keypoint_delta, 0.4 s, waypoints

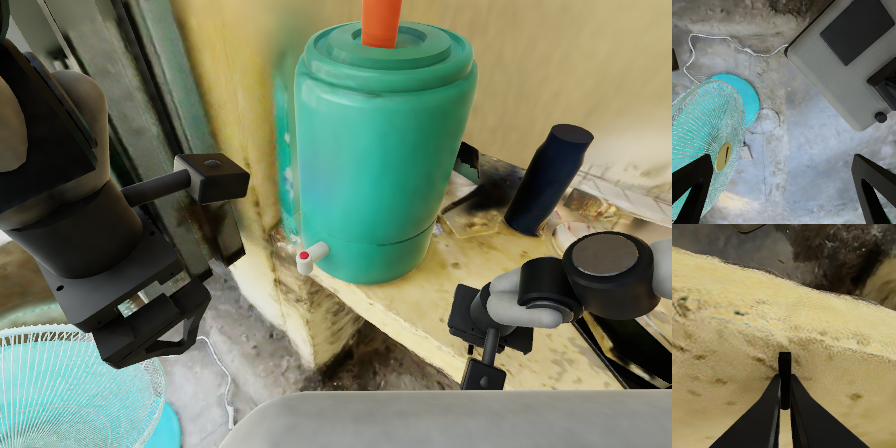R 212 488 239, 5 99 13, -92 -1 39, 6. L -156 251 153, 1 100 8, 72 5 -69, 89. Base. Camera 500, 0 71 71, 100 0 0

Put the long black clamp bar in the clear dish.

R500458500495500504506500499 B500500500
